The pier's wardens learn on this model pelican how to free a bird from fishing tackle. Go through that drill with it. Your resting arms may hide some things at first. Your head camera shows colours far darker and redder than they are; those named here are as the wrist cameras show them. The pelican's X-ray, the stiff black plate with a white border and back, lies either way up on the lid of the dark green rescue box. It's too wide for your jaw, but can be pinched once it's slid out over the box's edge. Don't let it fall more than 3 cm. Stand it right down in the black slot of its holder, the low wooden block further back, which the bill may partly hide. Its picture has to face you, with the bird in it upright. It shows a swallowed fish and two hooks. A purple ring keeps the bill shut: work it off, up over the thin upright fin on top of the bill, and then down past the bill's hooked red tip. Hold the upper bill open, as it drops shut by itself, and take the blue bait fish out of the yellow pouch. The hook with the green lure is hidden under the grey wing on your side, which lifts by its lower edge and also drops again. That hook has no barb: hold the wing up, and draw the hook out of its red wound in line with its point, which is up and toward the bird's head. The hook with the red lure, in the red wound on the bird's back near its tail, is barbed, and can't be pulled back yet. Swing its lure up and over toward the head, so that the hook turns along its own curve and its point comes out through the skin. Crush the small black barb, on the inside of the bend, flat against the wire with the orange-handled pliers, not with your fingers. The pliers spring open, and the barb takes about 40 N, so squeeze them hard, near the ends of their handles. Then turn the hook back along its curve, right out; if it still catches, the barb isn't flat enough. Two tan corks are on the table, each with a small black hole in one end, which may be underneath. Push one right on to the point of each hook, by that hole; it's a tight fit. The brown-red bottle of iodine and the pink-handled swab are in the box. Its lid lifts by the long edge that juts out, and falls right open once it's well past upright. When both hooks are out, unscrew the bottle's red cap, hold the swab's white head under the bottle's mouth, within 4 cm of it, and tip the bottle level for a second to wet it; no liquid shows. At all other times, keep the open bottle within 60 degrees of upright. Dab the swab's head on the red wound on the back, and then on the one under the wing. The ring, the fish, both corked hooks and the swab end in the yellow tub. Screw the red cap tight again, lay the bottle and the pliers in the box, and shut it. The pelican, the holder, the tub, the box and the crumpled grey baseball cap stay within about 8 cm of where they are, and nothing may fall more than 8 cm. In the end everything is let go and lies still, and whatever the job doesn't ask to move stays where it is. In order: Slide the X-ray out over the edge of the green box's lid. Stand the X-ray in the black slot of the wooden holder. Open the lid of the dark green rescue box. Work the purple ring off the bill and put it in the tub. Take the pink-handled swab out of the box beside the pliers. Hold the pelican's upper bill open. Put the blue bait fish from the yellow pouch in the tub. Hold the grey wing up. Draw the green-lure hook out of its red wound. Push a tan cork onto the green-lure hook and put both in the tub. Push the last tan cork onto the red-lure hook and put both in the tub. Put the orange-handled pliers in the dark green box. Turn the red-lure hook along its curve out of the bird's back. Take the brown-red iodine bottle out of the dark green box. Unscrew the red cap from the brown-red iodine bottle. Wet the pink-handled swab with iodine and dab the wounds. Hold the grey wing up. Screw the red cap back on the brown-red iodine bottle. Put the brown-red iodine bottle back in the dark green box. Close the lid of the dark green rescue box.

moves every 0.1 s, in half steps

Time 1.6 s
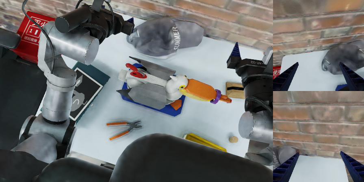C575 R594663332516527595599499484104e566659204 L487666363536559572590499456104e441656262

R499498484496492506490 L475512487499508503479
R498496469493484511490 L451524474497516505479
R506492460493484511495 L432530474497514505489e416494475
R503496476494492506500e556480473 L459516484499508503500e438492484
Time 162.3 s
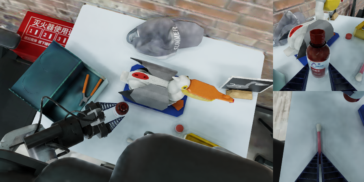C575 R511716255437574524534499594007e604637206 L489700287582538543541512410045e388628230

R504456499507532515493
R509456501507534515493
R515458501506534513493 L500500500537516517490
R517458501506532513493 L500500500575534537490
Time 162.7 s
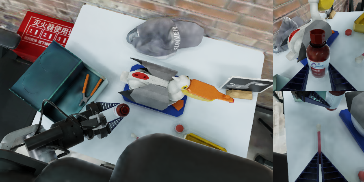C575 R513708256438566543556498583007e603636187 L489699287582537543535526410045e388628229

R520460502508532512493 L498502501581536543490
R520460502508534512493 L499502503581536543490
R511476501502520508493 L511508494543520524490
R503492501 L520510489508502504490
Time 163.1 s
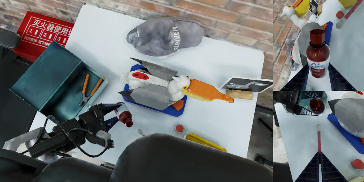C575 R516701256444560557571500570007e598634171 L490700286582537543502574432045e391631224

R501496504 L523510488
R501496502 L520510489
R501496502 L514508491
L512508492
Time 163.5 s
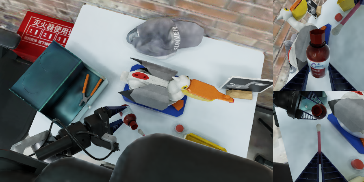C575 R516701256444560557571500570007e598634171 L494701285582537543502574432045e393634222

L512508492
L514506491
L515506493
L509504495
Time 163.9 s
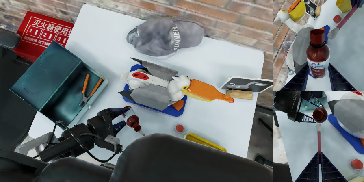C575 R516701256444559558572500570007e598634171 L496702283582537543502574432045e395636221

L503504497
L501504497
hold
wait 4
L502492506513506508490
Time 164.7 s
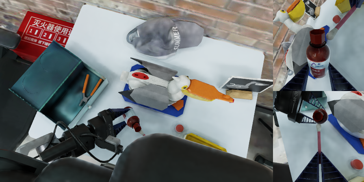C575 R516701256444559558572500570007e598634171 L496703283582538543500575434045e395636221

L502484514526512515490
L502476518530514515490
L501478516532514515490
L505476515530514515490
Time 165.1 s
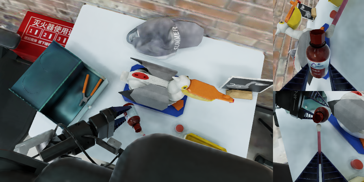C575 R516701256444559558572500570007e598634171 L497699286582538542484587452045e394635222

L506474513530512515490
L508472512532514515490
L508476510530514513490
L508474510530514515490
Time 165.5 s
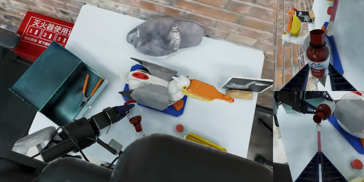C575 R516701256444559558572500570007e598634171 L498695287582538542472592473045e394635223

L509474508530512515490
L510474505530512513490
L509474503530514515490
L505484503518508509490
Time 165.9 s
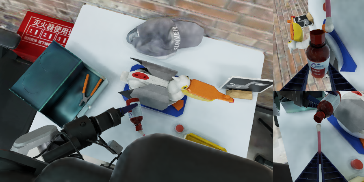C575 R516701256444559558572500570007e598634171 L500689289582538543459591499045e393634224

L502494499
L500500500
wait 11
L496508499485494492490
L491518499472488486490
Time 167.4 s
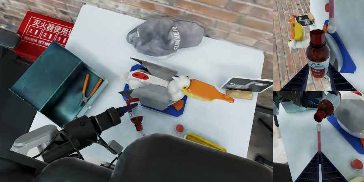C575 R516701256444559558572500570007e598634171 L500690288582537543463592491045e393634224

L489524497470486487490
L488526495470486487490
L489526493470486485490
L489526493470486485490
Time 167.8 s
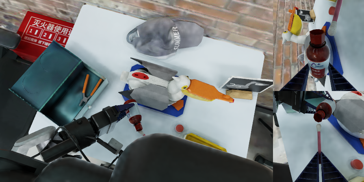C575 R516701256444559558572500570007e598634171 L498695288582537543476591467045e394635223

L491524490470486485490
L492524488470486485490
L495524485470486485490
L494524483470486485490e509506482
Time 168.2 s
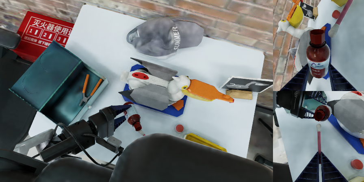C575 R516701256444559558572500570007e598634171 L497699286582537543491583445045e395636221

L496522482470488485490
L496522482470488487490
R528494501 L500512487452478476490
R557486500 L500504494434470465490
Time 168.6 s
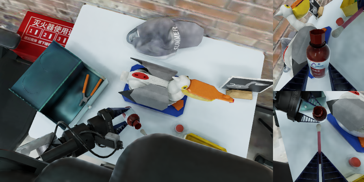C575 R518700256444559557572500570007e599632171 L496703283582537544510566426045e395636220

R551488502 L499502496450480476490
R526492508500498500493 L501502497445478474490
R515494514497498503493 L503500497426466461490
R509494539492498502493 L516512472454484469490
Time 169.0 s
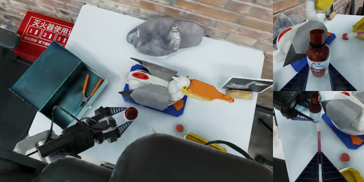C575 R526698258443560556571503570007e607625176 L497703283583536543540516410045e394636224

R500494559488498502493 L529524446486502477490
R498490551494498502493 L521526453495504485490e522522489
R495484548491498499493 L519522460496504487490e521522487
R492478553484500497493 L520522460497504484490
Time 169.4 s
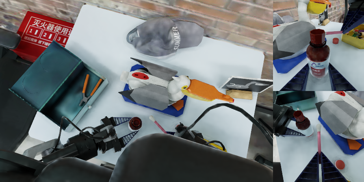C575 R526697267442564550571509570007e610627188 L501706275587527540540507409045e397639223

R486462568489498497493 L524526450494506483490
R484456562488500495493 L513526470497502490490
R486454561487504492493 L503526489
R481450559486504490493 L499522498
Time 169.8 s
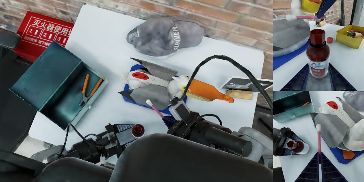C575 R523689279445572543572515567007e610630207 L504711269590521539539502408045e402643223

R477450558487508485493 L501514497500502500523
R477454558487514481493 L501504496498502501523
R480466542491510486493 L498504494499502503519
R480474542492512482493 L499504496
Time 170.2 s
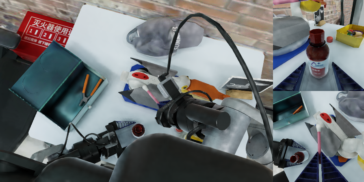C575 R519680290459583539581512558007e600631231 L504712269590521538538502408067e402644224

R478478547488518475493 L501504496
R471478541491514480493 L474496483
R481488532494512483493 L445490472
R485494526494512483493 L431490470
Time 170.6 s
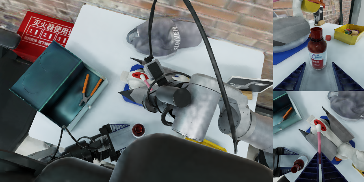C575 R515677297474589537587504549007e587629248 L499711267590521537538502407067e399641223

R490496516496506489493 L460494481
R496500508498502494493e493472523 L465496507489492504500
R497504505498502494493e499470521 L452492526477486506500
R501514508 L455492542473486507483
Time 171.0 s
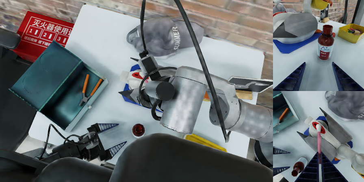C575 R514676299481591537589500545007e583624254 L489709268588526540543495410067e393634222

R499524503 L469490552473484507483
R499518498 L484486560474484504474
R499508498e502486508 L492486559474484504482
R497502499e503480510 L508488556476484504474
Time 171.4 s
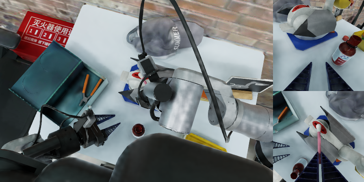C575 R513679299481591536589500546007e583624254 L485707281580540544556477420031e389629227

L517490547480486502481
L519492538485490501490
L511496520494496500500
L509498516494496502483
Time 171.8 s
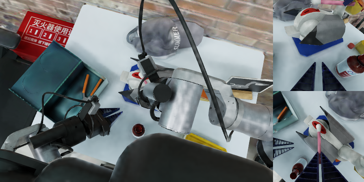C575 R513679299482591536589500546007e584622255 L488706288577545545561470426011e390631229

Re502486508 L510500518490494503483
Re502484508 L511496520492494501495
L507498515494496500500
L506500513494496500500
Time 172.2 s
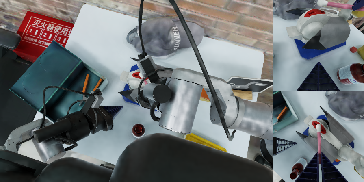C575 R513679299482591536589500546007e584621255 L490705291575548546564466431000e391633229

L508500512494496500500
L508498510494496502500
L506498511494498502500
L504500507
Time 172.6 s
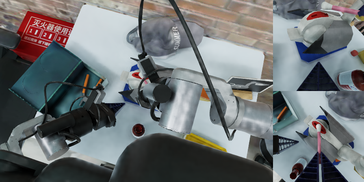C575 R513679299482591536589500546007e584620255 L491705294574549546565464433000e392635230

hold
Re499490504 L497504499
Re501490504 L499504496
L499504496
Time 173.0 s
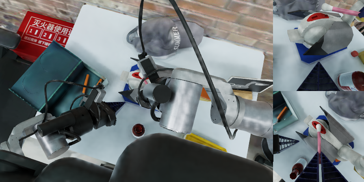C575 R513679299482591536589500546007e585619256 L491705294574549546565464433000e392635231

L499504496
L499504496
L499504496
L499502498
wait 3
R499508503
R499514504
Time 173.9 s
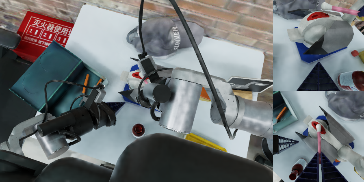C575 R513680300482591537589499545007e585619256 L491705294574550545565464434000e392635231

R499516503
R497516499
R497516497
R499514496
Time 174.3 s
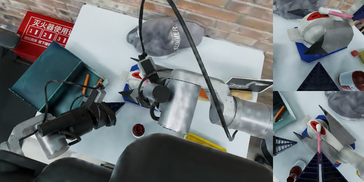C575 R513683300482591537589499545007e584621255 L491705294574550545565464434000e392635231

R499510496
R501508496
R501506496
R501506496
R501506496
R501506496
R501486496
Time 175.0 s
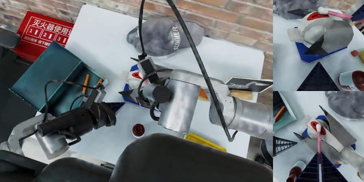C575 R513683300482591537589500545007e584621255 L491705294574550545565464434000e392635231

R501466496
R497462499
R499468503
R504480494499496504493
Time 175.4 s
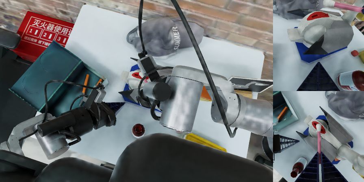C575 R514678299481592535589500546007e586618255 L491705294574550545565464434000e392635231

R505486490501492508493
R517496474501484516493
R526500458501478523493
R539510452503478522493
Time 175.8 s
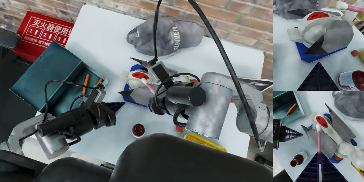C575 R518677293466588533581510557007e598619245 L491705294574550545565464434000e393635231

R538516450507478523493
R536528448511482520493 L511504507
R531534448511484515493 L523508513
R523528455508488512493 L524508515500498500500
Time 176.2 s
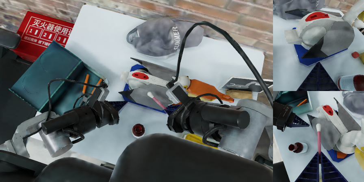C575 R525682284451581533571515568007e611619226 L494706295574550545565463434000e394637231

R523534455511492507493 L522508516
R520542451516494503493 L523508518
R517544448511496503493 L523508518
R516536446512498498493 L509488501503500497500
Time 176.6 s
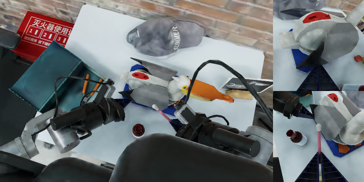C575 R530691275448575540568508573007e615619208 L498708298573551545566463434000e398641232

R519534441516504491493 L501462489506500494500
R512530439512504492493e489524413 L499456490506500494500
R501514464 L500446494506500492500
R498500494 L499432496507500489500
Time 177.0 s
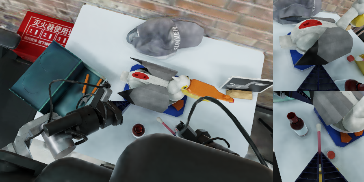C575 R533697266452575546570500572007e614622196 L497701295575548546565462434000e395638229

R497494505 L502424506509498489500
R499496503 L502432508508498491500
R499496503 L500460506504500494500
R499496503 L501468510504500494500
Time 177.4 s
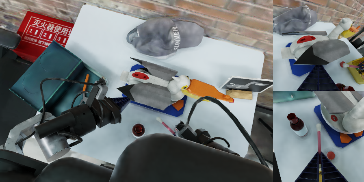C575 R533696266452575546570500572007e614622196 L498688295578540548562461432000e392634227

R499496503 L503462516504500494500
R499496503 L504460518504500494500
R499496503 L502478512
R498496501 L502484514503500497500
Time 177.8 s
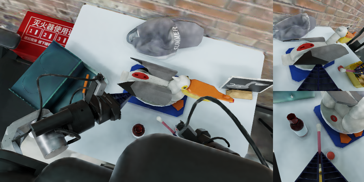C575 R533696266452575546570500572007e614622196 L499683298579537549561461431000e391633228

L503482516
L501482516503498497500
L502486514
L502486512503500497500
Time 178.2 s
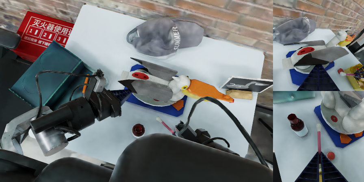C575 R533696266452575546569500572007e614622195 L499680300579535550561460431000e391633230

L502486512
L502488512
L502488512501500497500
L501492508
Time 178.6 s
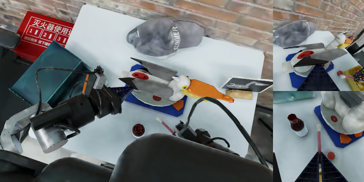C575 R533696266452574546569500572007e614622196 L500677302580533549559460430000e391633232

L499498504
hold
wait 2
R495506525496512495493
R488510548491524492493
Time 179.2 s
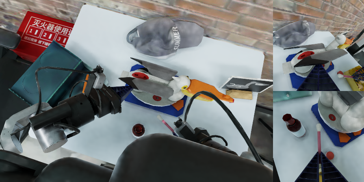C575 R533697267456577547572500569007e613625197 L500677302580533550559460430000e391633232

R482506561492528494493
R486508561494528494493
R486508559492526494493
R487510557491526492493
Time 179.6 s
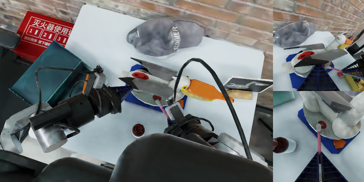C575 R529699281471582549586500551007e601640209 L500677302580533550559460430000e391633232

R493514536496516495493
R495520512
R499522498
R497520497
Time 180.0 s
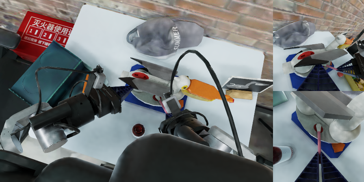C575 R529702284475583550588499547007e597643212 L500677302580533550559460430000e391633232

R499518498
R499518498
R501514496
R501510496
